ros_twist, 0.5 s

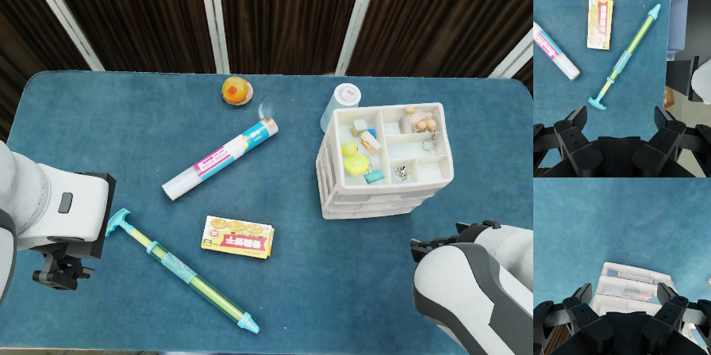R 400 -309 184, 36 11 -93, -38 92 -4, 85. L 332 255 313, -1 -2 -100, -100 -2 1, 85. Camera 244 2 847, 35 1 -94, 6 -100 1

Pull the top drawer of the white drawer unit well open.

right_twist: {linear: {x: 0.033, y: 0.003, z: -0.014}, angular: {x: 0.05, y: -0.05, z: -0.23}}
right_gripper: {position: 0.085}
left_twist: {linear: {x: 0.000, y: 0.000, z: 0.000}, angular: {x: 0.00, y: 0.00, z: 0.00}}
left_gripper: {position: 0.085}
